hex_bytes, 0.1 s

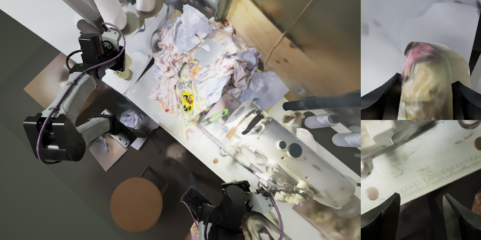R 228 660 -174, 67 67 31, 41 0 -91, 45. L -263 717 369, 22 69 69, 95 2 -32, 45. Camera 806, 1 99 13, 100 -1 0

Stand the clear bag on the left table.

8008008008008008007977E4804819800800800FEC
